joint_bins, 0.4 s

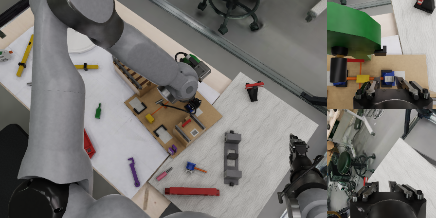R joints -51 68 16 123 113 -16 74, 517 -100 179, 68 33 -66, -43 -56 -71, 22. L joints 126 56 -55 -105 -145 11 -25, 476 223 41, 28 -4 -96, -16 -99 0, 33. Camera 91 35 1016, 29 24 -93, 64 -77 0

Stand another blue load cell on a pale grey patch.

128 128 128 128 128 128 128 63 127 128 128 128 128 128 128 91
